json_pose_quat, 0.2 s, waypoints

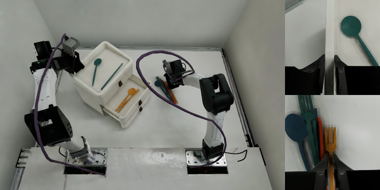R 430 -149 18, 48 19 -86, 37 -93 0, 5. L 392 333 267, 71 -48 -51, -56 -83 2, 16. Camera -182 37 964, 50 -1 -87, 0 -100 2
{"right": {"position": [0.430, -0.149, 0.018], "rotation": [0.050, -0.946, -0.183, -0.264], "gripper": 0.005}, "left": {"position": [0.392, 0.333, 0.267], "rotation": [0.150, 0.833, -0.249, 0.470], "gripper": 0.016}}

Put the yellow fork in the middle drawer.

{"right": {"position": [0.425, -0.151, 0.069], "rotation": [0.041, -0.949, -0.152, -0.272], "gripper": 0.000}, "left": {"rotation": [0.150, 0.833, -0.250, 0.470], "gripper": 0.000}}
